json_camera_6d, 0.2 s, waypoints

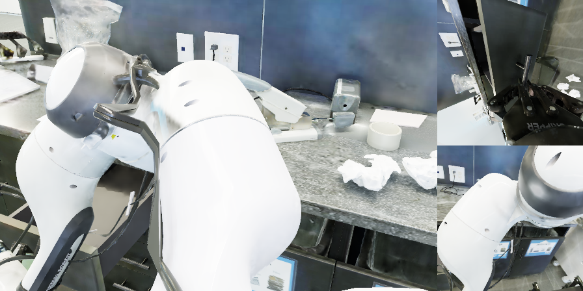R -409 268 906, 11 6 99, -21 98 -4, 13. Camera 571, 0 -87 -49
{"arm": {"position": [-0.409, 0.268, 0.906], "rotation": [0.971, 0.206, -0.124, -0.212, 0.977, -0.038], "gripper": 0.013}}

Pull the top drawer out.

{"arm": {"position": [-0.409, 0.268, 0.906], "rotation": [0.971, 0.206, -0.124, -0.212, 0.977, -0.038], "gripper": 0.040}}
